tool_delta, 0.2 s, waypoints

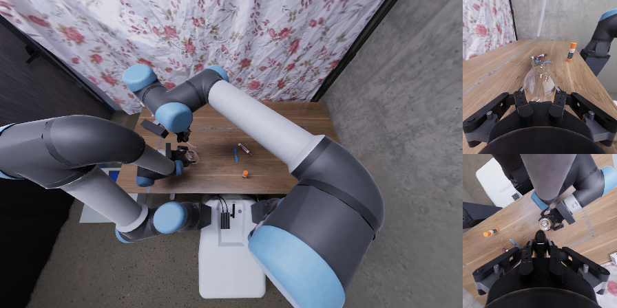R -220 520 324, 4 100 2, -88 3 48, 29. L -236 771 331, 88 42 19, 22 0 -98, 56. Camera 835, 0 91 41, 100 0 0

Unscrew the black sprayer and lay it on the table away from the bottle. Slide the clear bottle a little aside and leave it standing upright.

R458445516510489512486 L502500496500500500488
